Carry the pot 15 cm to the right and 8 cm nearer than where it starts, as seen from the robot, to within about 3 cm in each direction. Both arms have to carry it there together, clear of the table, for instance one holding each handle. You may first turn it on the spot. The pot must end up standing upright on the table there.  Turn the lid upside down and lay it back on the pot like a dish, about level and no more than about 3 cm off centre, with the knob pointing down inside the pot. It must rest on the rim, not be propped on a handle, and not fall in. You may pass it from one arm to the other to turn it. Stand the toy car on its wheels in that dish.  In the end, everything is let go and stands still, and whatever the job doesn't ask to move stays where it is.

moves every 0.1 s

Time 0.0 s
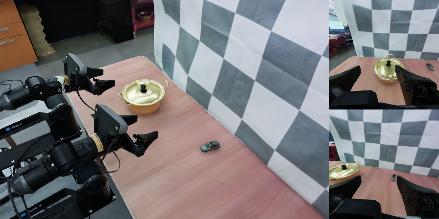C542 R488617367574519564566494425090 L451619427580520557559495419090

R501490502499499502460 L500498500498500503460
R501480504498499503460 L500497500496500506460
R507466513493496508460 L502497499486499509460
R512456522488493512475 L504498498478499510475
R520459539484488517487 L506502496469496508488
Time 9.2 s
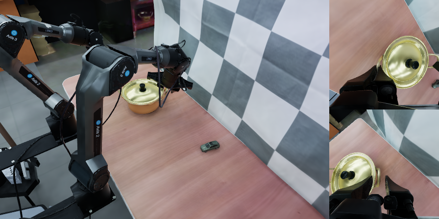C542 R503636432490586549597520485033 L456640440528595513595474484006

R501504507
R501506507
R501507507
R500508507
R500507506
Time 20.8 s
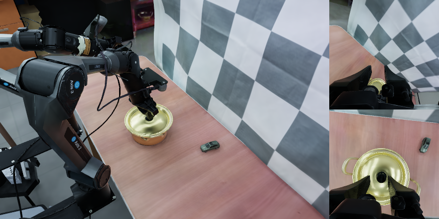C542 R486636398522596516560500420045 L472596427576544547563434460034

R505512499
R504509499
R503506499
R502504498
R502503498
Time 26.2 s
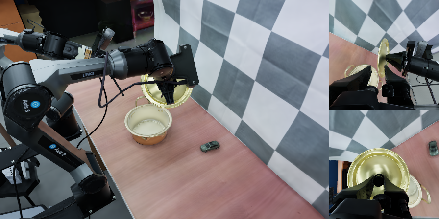C542 R505603401515572567519565426023 L481598403589543514541434438035

L520514502
L517511503
L511507502
L509506502
L508506502
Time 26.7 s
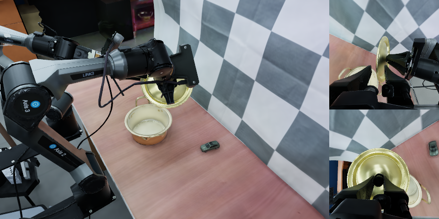C542 R505603401515572567519565426023 L487602403589543513541434437035

L509507503
L509507503
L509507503
L508506503
L505505502
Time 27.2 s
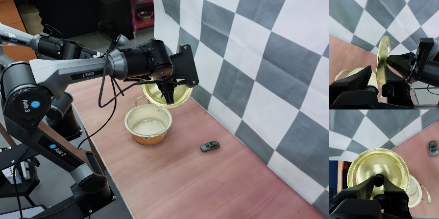C542 R505603401515572567518565426023 L490603404589543513541434437035

L503503502
L502503502
L502503502
L501503501
L501502502
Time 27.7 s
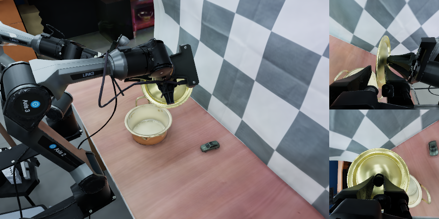C542 R505603401515572567518565426023 L490604404589543513541434437035

L501502501
hold
hold
hold
L500500500500499500465
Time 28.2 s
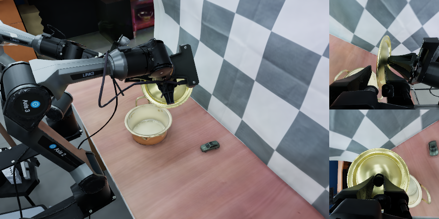C542 R505603401515572567518565426023 L490604404589543513541434438035

L500500500500499500465
L499500501500499500479
L499501502500499501492
L499501502500499501492
L499501502500499501492
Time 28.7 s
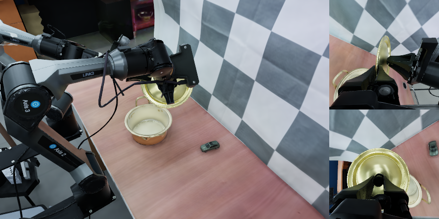C542 R505603401515572567519565426023 L491604404589543514541434438009

hold
hold
hold
hold
R500501500500500499528
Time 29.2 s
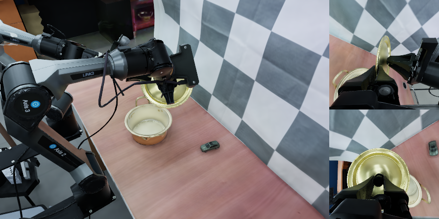C542 R505603401515572567518565426023 L491604404589543513541434438009

R500500500500500499528
R501501500500500500523 L500500500500500500493
R501502500500501500505 L501498497500502499493
L502497496500502498493
L502497496
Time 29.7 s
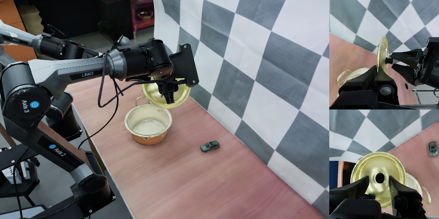C542 R505603401516572568519565427050 L490605405588544516544435438008

R501502499 L502498496
R501498495 L501499498
R502493491
R509492482496499501500
R517491475493499500500
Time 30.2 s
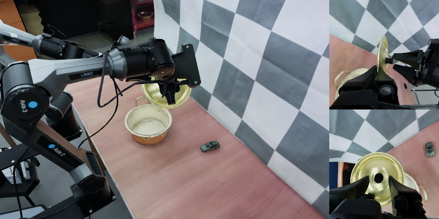C542 R507601398516573567517565426050 L490604404589543515542434438008

R530503469488498500500
R539519466483497501500
R545535466479496502500
R547543466477495502500
R545549470475494502500
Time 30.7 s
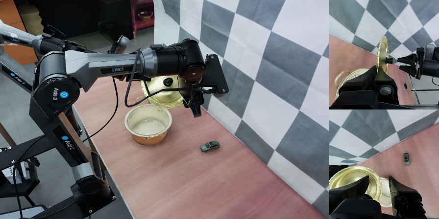C542 R523611386513586549519546414050 L490604404589543515542434438008

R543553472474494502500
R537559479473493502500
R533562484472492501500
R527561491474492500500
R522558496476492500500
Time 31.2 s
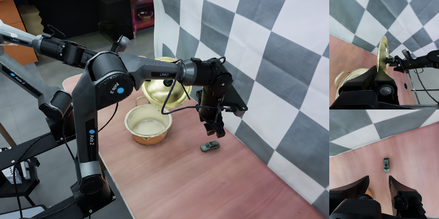C542 R536636379506598517528514405050 L490604404589543515542434438008

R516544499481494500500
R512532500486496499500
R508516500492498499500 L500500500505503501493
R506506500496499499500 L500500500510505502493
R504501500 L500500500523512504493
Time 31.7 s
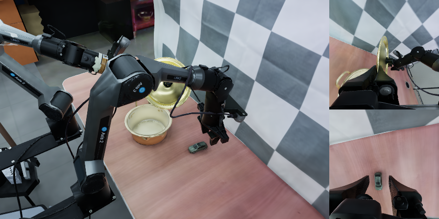C542 R539646379505600503533501406050 L490605404589543514541439432008

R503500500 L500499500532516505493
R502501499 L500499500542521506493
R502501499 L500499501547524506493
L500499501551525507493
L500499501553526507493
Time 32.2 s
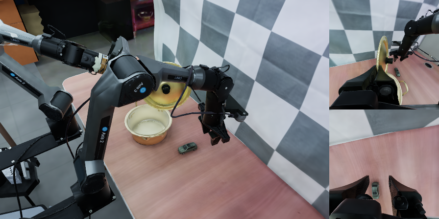C542 R539646379506600502534500406050 L490605404589544513517493402008

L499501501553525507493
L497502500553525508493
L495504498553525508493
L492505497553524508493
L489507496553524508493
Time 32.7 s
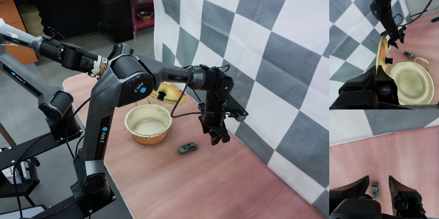C542 R540646379506600502534500406050 L488608402588545512479561423008

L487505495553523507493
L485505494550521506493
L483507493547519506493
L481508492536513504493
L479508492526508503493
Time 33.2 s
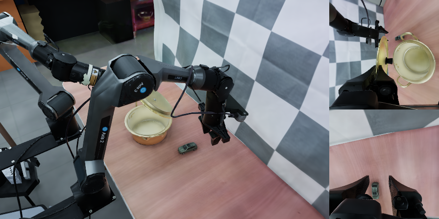C542 R540646379506600502534500406050 L482612396588546511456588482008

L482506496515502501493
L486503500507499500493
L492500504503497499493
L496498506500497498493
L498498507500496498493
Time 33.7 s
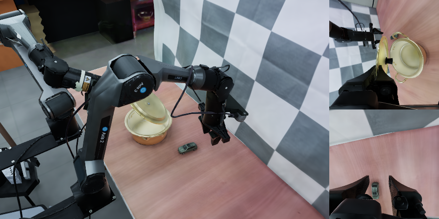C542 R540646379506600502534500406050 L478614394588546513455589492008

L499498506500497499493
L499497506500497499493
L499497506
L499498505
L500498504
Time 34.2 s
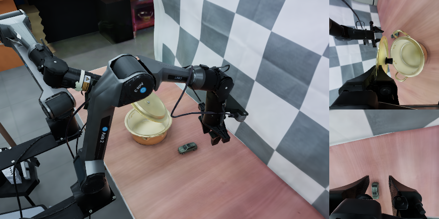C542 R540646379506600502534500406050 L478614395588545515456589492008

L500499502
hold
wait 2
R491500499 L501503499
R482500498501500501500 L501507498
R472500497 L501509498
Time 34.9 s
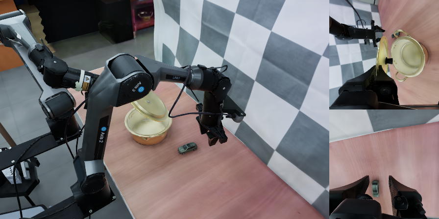C542 R536647378505600501534499406050 L478614396588544515457590490008

R469499497501500501500 L501510498
R472498498502501501500 L501510498
R476498499 L501510497
R481499500 L501509497
R486499501 L501507497
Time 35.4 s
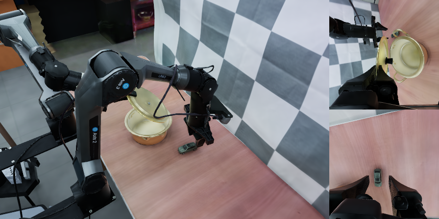C542 R526646377503600501534500406050 L478616396589543516458590489008

R489499501502501500500 L501507497
R490499501 L501507497
R489500500 L500508497
R489500500502500501500 L500508497
R489500500 L500508497
